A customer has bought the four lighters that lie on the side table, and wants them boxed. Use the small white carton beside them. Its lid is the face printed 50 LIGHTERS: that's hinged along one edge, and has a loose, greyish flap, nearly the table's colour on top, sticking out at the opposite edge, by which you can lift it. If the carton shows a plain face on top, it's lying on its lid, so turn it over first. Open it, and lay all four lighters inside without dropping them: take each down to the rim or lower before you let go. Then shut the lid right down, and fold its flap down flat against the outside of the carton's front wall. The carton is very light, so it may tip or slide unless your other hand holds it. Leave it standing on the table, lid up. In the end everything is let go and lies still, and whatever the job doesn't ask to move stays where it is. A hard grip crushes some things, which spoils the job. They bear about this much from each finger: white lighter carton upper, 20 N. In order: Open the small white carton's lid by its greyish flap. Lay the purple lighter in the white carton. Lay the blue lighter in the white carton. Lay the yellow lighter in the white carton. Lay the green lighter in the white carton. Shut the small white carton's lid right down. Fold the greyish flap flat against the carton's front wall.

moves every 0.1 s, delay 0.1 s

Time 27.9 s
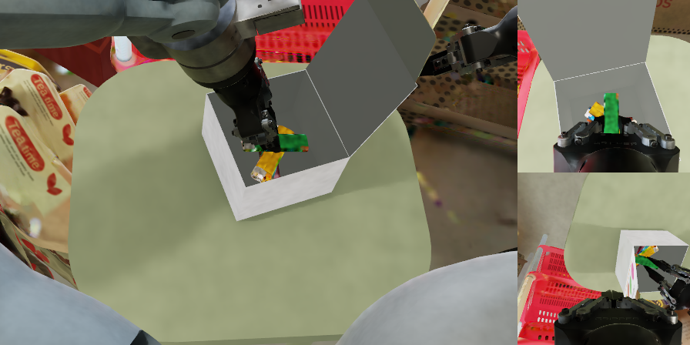C561 R558627352467589532412483457002e669546307 L526663349542590505512500401022e427551301

L500497500500500500512e508483503
L501495499e510478503
L498482500
L499470499
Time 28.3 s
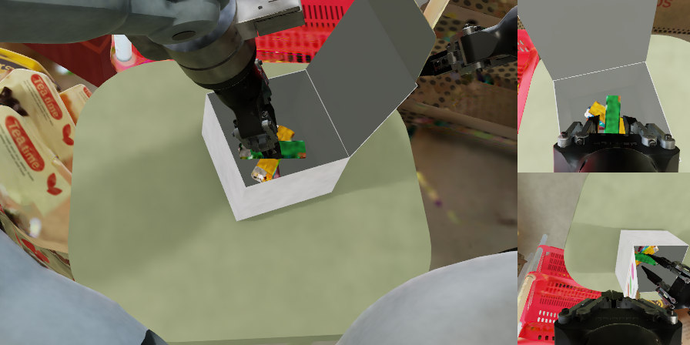C561 R558627352467589532412483457002e669546307 L526662348542591505513500401035e429547301

L489459499
L477455497e490469465
L459465495e484475455
L446477493
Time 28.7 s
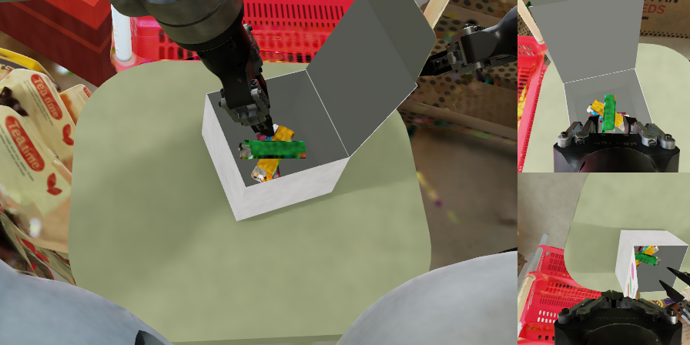C561 R558627352467589532412483457002e669546307 L519647347542591505512500401035e426539291

L442484491
L444483492
L443482493
L443482494
